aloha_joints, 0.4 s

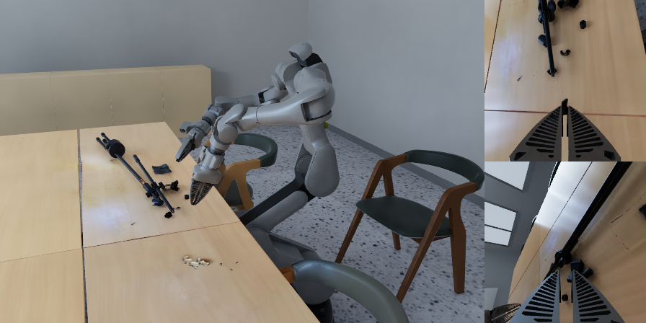R joints -95 -59 16 -105 123 -45 -8, 365 -235 128, 62 62 -49, -10 -55 -83, 20. L joints -32 84 120 -134 -25 42 -34, 345 229 114, 34 -25 -91, -94 -12 -32, 8. Base. Camera 492 1762 831, -20 -92 -34, -98 21 0
[-0.562, 1.471, 2.095, -2.330, -0.445, 0.732, -0.601, 0.07, -1.651, -1.031, 0.276, -1.838, 2.147, -0.783, -0.148, 0.17, 0.000, 0.000, 0.000]

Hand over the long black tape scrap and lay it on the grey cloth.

[-0.476, 1.373, 2.035, -2.333, -0.265, 0.474, -0.568, 0.03, -1.652, -0.882, 0.113, -2.071, 1.816, -0.664, -0.007, 0.18, 0.000, 0.000, 0.000]
